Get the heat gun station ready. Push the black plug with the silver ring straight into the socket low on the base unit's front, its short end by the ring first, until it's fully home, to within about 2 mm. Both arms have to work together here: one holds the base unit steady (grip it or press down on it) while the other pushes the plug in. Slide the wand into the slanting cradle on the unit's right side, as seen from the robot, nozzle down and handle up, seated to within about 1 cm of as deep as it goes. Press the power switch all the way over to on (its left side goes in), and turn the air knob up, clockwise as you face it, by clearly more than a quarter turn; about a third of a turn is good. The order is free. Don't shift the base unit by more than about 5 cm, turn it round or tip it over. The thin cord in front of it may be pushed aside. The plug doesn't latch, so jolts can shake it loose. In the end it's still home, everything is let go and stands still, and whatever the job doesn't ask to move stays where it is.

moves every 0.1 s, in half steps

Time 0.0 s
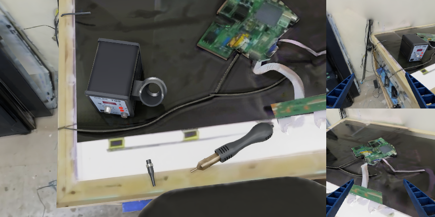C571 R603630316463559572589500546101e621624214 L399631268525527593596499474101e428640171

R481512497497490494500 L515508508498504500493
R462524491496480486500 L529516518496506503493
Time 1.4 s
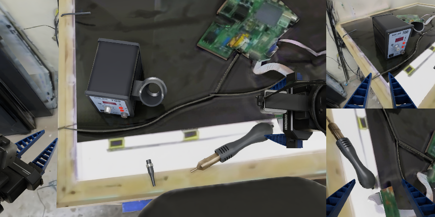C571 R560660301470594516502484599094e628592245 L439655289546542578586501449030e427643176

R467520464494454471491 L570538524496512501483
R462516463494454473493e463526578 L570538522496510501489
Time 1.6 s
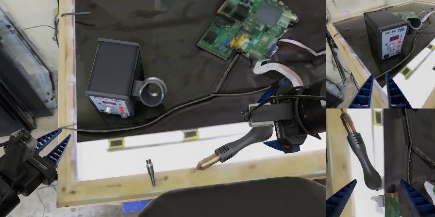C571 R557662297478597508484488598088e625595253 L446660291548544576584501446019e428645178

R464514461492454475490e458518577 L570540520496510501486
R472514462492454473493 L569540518496510501491
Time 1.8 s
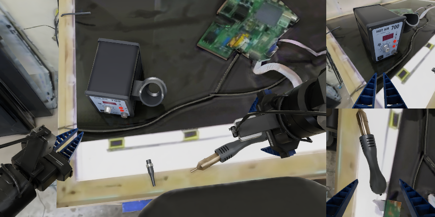C571 R555664292487599502468494594082e620596260 L453664293550546573582501443009e430647180

R475512469495462479492 L557532516496508501489
R481510477497470482495 L546524514498506500494
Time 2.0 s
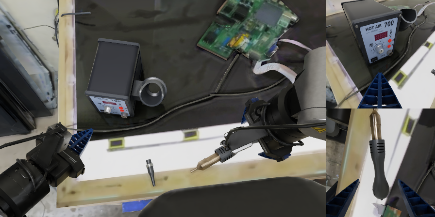C571 R552665289494600499456499590077e616596266 L458667294552547571581500441000e431648182

R492504489499484490500 L525512507
R498500498500494498500 L508502503e494498499
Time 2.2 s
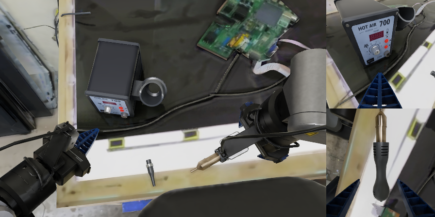C571 R552666288497600498452500588076e615594269 L460668295553547571580500440000e432649183

Le490496497
hold
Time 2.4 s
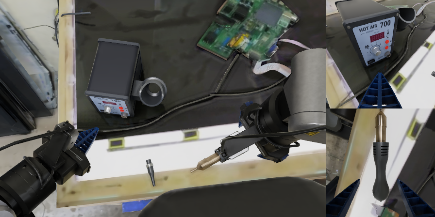C571 R552666288497600498452500587076e615594268 L460668295553547571580501440000e431648183

hold
hold
R498512502 L501510510
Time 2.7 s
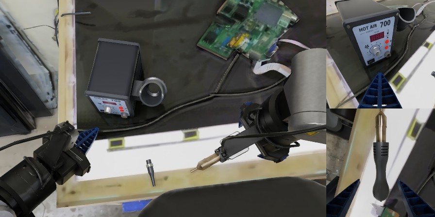C571 R552666288497600498452500588076e615594268 L460669295553547571580500440000e431649183

R497524505 L503516520
R497534505500502498494 L503522536
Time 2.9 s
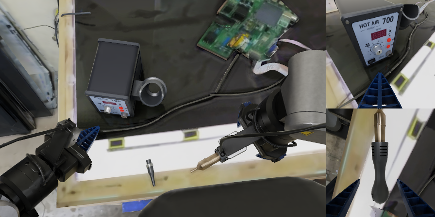C571 R551669289497600498452500588075e614595269 L460671297553547571580500440000e431649186

R498540502500502498494e495494507 L504526544
R498540500500500500488e497486507 L506522542
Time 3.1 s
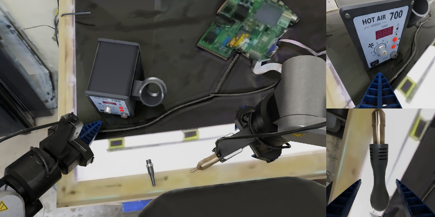C571 R551673289497600498452500588069e614596269 L460674301553547571580500440000e430651189

R505536503502500500491 L505516536e484504533
R500528502500500500490 L504508528e481500525
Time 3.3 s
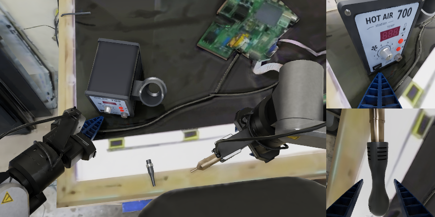C571 R551676289497600498453500588061e613595270 L461675305553547571580500441000e430651192

R500524500500500498494 L503504520
R498512500e495484509 L502500514
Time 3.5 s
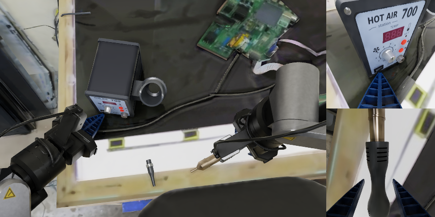C571 R551679289497600498453500588057e613596270 L461676306553547571580500440000e429651193

R500504498e497472507 L502498512
R503498504 L499498508
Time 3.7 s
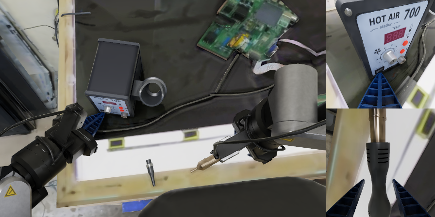C571 R551679289497600498452500588057e613594271 L461676307553547571580500440000e429652194

L501498504
L501488492492496489500
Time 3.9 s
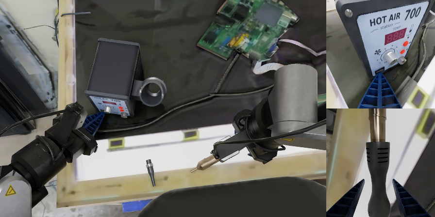C571 R551679289498600498452500588057e613593271 L462675307553547570581497441000e428652194

L502478484485490478500
L499472482477482465514
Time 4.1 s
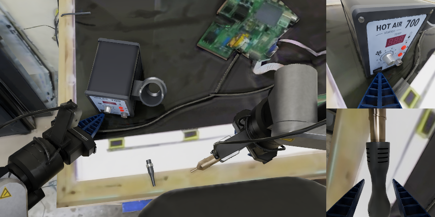C571 R551679289498600498452500588057e613593271 L462673305555547570582485446002e429652194

Re499480504 L501472482471476454507
Re497476505 L502478488469474452506
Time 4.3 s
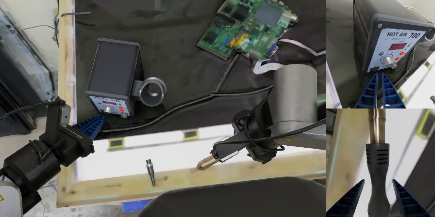C571 R551679289497600499452500588057e612592271 L462670303556545569582464456008e430652193

R502498502 L503484492469476452500e503500493
L503486495469476450508e499498494
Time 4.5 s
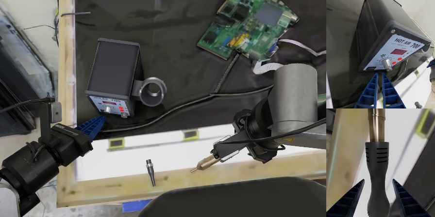C571 R551679289498600499452500588057e612591272 L463669302558542569577444469010e431652192

L501490496467476452507
L504488497469474452510
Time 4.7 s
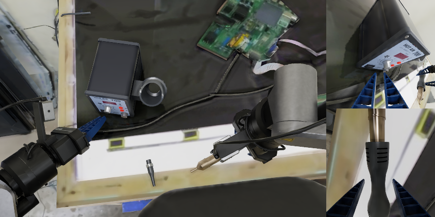C571 R551679289498600499452500588057e612591272 L463667302559540570567428484016e432652192

L504488497469474450507
Re498480502 L503488495467476450510e500496486
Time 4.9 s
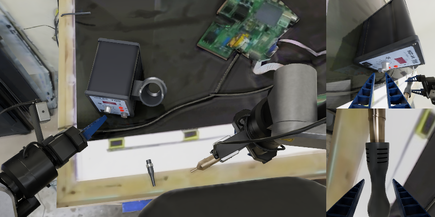C571 R551679289497600498453500588057e612590272 L464666302560537571553415500022e434653191

Re498478502 L503488495467476450507e494492483
L506494499474480461507
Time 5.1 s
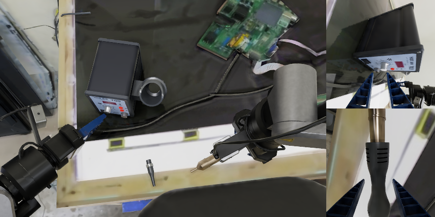C571 R551679289498600499452500588057e612588272 L464665301560535572537408514027e433652190

L509496505479484469500
L510498515487490480500e490498503
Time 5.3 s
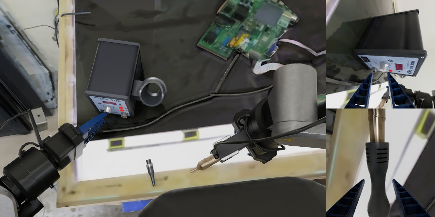C571 R551679289498600499452500588057e612588272 L465665302560534573526406522030e434652189

L511500521495496491500e479496509
L511502519
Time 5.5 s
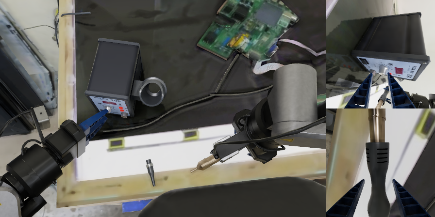C571 R551679289498600499452500588057e611588272 L466665304560533573523406524030e432652190

Re498484502 L508502517
Re498484502 L504500512
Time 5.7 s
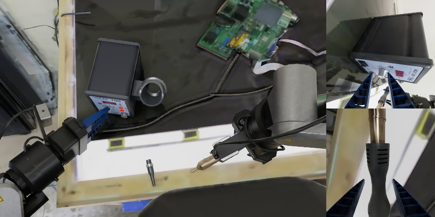C571 R551679289497600499452500588057e611587273 L467665305560534572524406524030e432652192

L501498506e490496501
Le490496497
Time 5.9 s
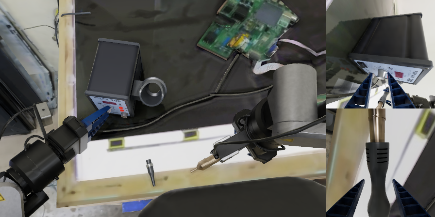C571 R551679289497600499452500588057e611587273 L467665306560533573523406524030e431652192

hold
hold
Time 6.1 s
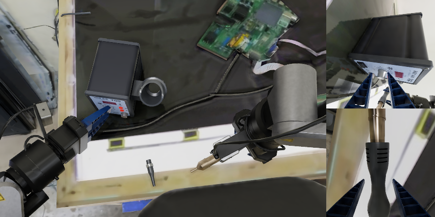C571 R551679289498600499452500588057e611586273 L467665306560533573524406524030e431652192

hold
hold
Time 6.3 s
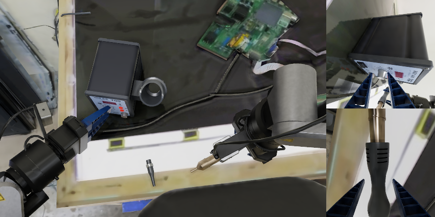C571 R551679289498600499452500588057e611586273 L467665306560533573524406524030e431652192

hold
hold
L502498500
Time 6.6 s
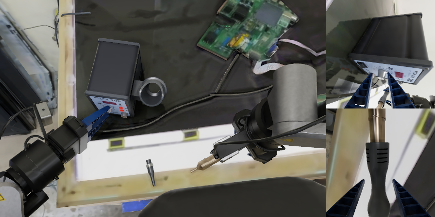C571 R551679289497600499452500588057e611586273 L467665306560533573523406524030e431652192

L504496499
R500500500500500500460 L504496499500498502481
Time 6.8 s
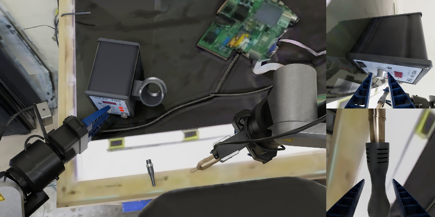C571 R551679289497600499452500588050e611586273 L467665306560534573524406524026e431652192

R500500500500500500460 L502500500500498502481
R500500500500500500460 L502500500500500500489
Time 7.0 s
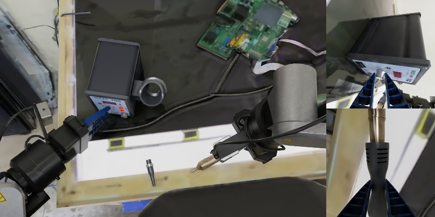C571 R551679289497600499452500588026e611586273 L467664306559534573524406524018e431652192

R500500500500500500475 L500502498500500500494
R500500500500500500476 L500502498500500500494
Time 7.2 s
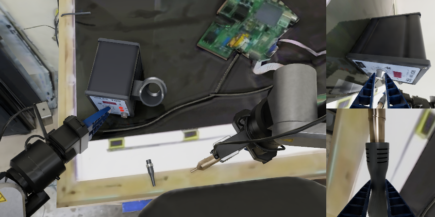C571 R551679289497600499452500588026e611586273 L467664306559534573524406524018e431652192

R500500500500500500476 L500502498500500500494
R500480500 L500502498510506517504
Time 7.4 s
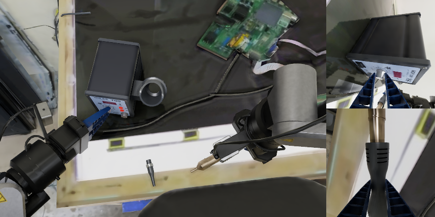C571 R551678289498600498453501588026e611586273 L467665306559534573526406522018e431652192

R500460500498502500490 L500502500521512535500
R493446505490518499490 L500502500537522561500e467486499
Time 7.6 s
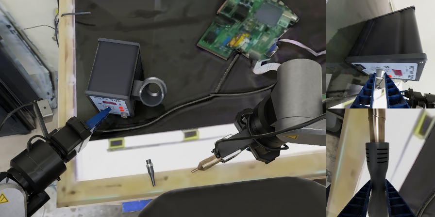C571 R551674288498600495456503590026e611584273 L467665306558536573543410510017e429651191

R487444508479534497490 L500500500548530580500e462482499
R480446513477540497490 L500500500551534586500
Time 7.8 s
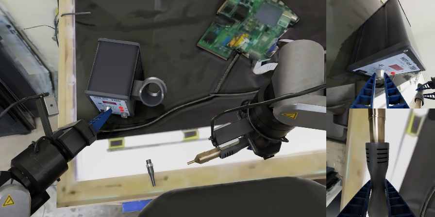C571 R550668288498599486469512594026e609582274 L467665306555540574568428489016e425649191

R479448511475542497490 L500498500551536586500
R479452509473544496490e469474523 L502496500538528567500
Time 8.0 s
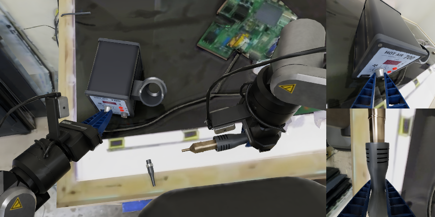C571 R548663288496597476484523596026e607581276 L467666306551544574583454470016e422648191

R479454509473546494490e469472521 L502494502527520547500
R481454511473546494490 L504494501514512524500
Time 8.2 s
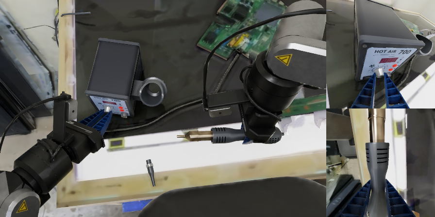C571 R546659288493594467502533594026e603579278 L467666306549545574587469462016e420647192

R481456507471546496490 L504492501505504505500
R480458505469548496490 L504492501502502500514
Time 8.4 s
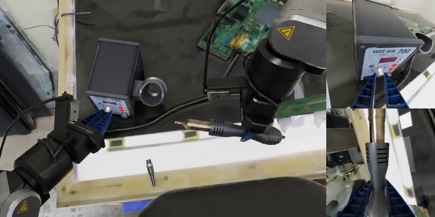C571 R544654288488590458519543588026e602578280 L467666306549546574587470461018e420647192

R480456505469548494490e481484511 L504492501502500500512
R485464506477538495490e483478506 L502494498494492483520
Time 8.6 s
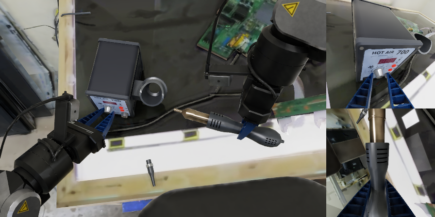C571 R542650288482585451533552579026e600577281 L467665305550545574586467462030e420647192

R491472507483528496490 L501496492483486464513
R494486503490514499490 L495500495467474438507
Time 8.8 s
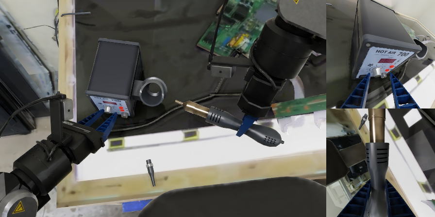C571 R541648289479583448540556573026e599576281 L468665305553542574581450471039e422647191

R498496502 L494500499455466422500e550524495
Re492476499 L494502503450464416500e551524503
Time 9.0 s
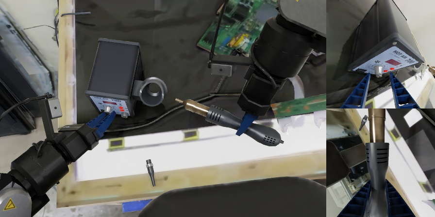C571 R541648289478582448541557572026e599575281 L468665304556539573564424492039e427650190

Re490472499 L497498507450466416500
L497500508460476435493
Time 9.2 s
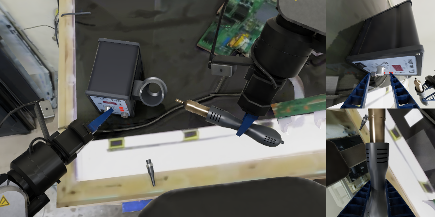C571 R541648289478582448541556572026e598573281 L468665305559536573539409513038e430651191

L497498510473482453493
L497498508486490476475
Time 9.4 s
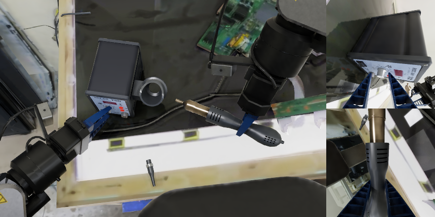C571 R541648289478582448541556572026e598573281 L467665305560534573525406523029e432652191

Re494484499 L499498504497498494478e492498501
Re494486499 L498498502500500500488e490496499
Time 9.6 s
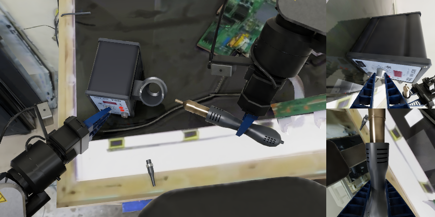C571 R541647289478582448541557572026e598572281 L468665306560533573524406523017e431652191

L498502500500500500495
L498500500500500500495
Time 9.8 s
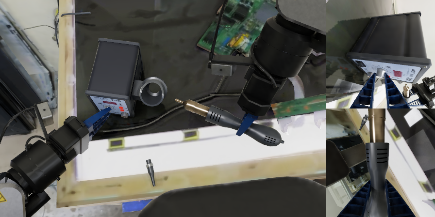C571 R541647289478582448541556572026e597572281 L468665306560533573523406523017e431652191

L498500500500500502495
L498502500500500502505
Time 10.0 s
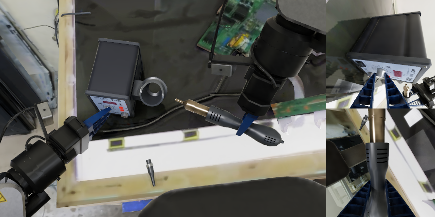C571 R541647289478582448541556572026e597572281 L468665306560533573524406523017e431652191

hold
L498500500511506519500
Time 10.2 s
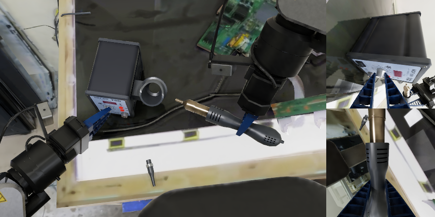C571 R541647289478582448541556572026e597571281 L467665306560534573526406522017e431652191

L498500500521512535500
L498500500537522561500
